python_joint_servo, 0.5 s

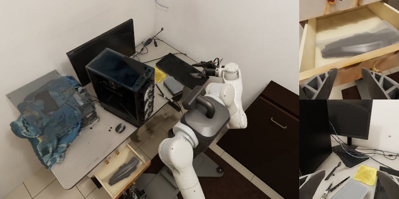R joints -124 -77 162 -125 28 30 75, 259 -400 259, 90 37 -23, 38 -92 0, 82. L joints 146 -70 -120 -87 -10 -18 -35, 137 421 -113, 74 -19 -65, -34 -93 -12, 41. Camera -70 463 1194, 35 -43 -83, -77 -64 1
right.servo_j([-2.159, -1.352, 2.826, -2.179, 0.481, 0.523, 1.302])
right.gripper.move(0.082)
left.servo_j([2.551, -1.218, -2.095, -1.527, -0.175, -0.318, -0.618])
left.gripper.move(0.041)

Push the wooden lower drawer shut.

left.servo_j([2.449, -1.331, -2.075, -1.397, -0.313, -0.358, -0.600])
left.gripper.move(0.040)
